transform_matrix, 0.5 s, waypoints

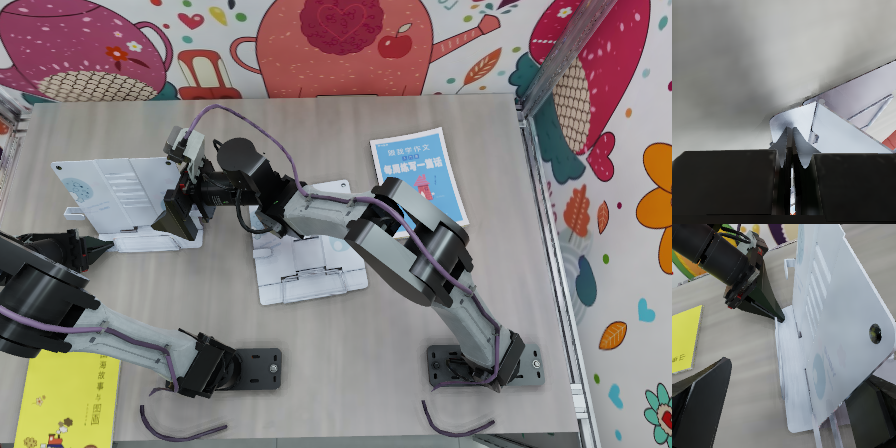R 272 323 131, 6 99 -12, 94 -9 -31, 87. L 237 486 15, 47 -12 -87, 88 2 47, 0. Camera -23 28 810, 35 0 -94, -2 -100 -1
right matrix: 0.323 0.945 0.056 0.272 0.095 -0.092 0.991 0.323 0.942 -0.315 -0.119 0.131; gripper: 0.087
left matrix: 0.038 0.883 0.468 0.237 0.992 0.023 -0.125 0.486 -0.121 0.469 -0.875 0.015; gripper: 0.000

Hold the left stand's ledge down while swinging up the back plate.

right matrix: 0.222 0.974 0.048 0.257 0.064 -0.063 0.996 0.319 0.973 -0.218 -0.077 0.157
left matrix: 0.041 0.896 0.443 0.234 0.993 0.014 -0.121 0.484 -0.115 0.445 -0.888 0.009
